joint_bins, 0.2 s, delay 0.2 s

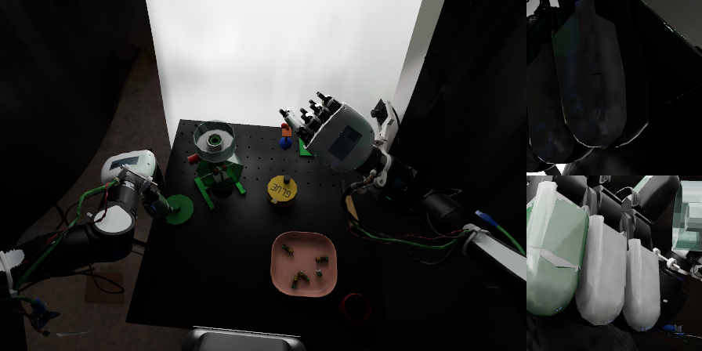R joints -28 -73 90 -34 76 -65, 547 -51 237, 34 78 -53, -1 -56 -83, 30, tips 38 100 70, 40 44 75, 24 75 5, 40 72 -8, 55 71 -20. L joints 29 -54 50 84 56 -55, 460 209 70, 19 -47 -86, 93 37 0, 40, tips 17 -105 82, 17 -38 84, 14 -73 18, 31 -74 7, 48 -74 -3. Camera 138 -16 740, 51 3 -86, 7 -100 1

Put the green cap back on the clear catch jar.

128 128 128 128 128 128 96 128 128 128 128 128 128 128 128 128 128 128 128 128 128 128 129 128 128 129 128 127 99 128 128 128 128 128 128 128 128 128 128 128 128 128 128 128
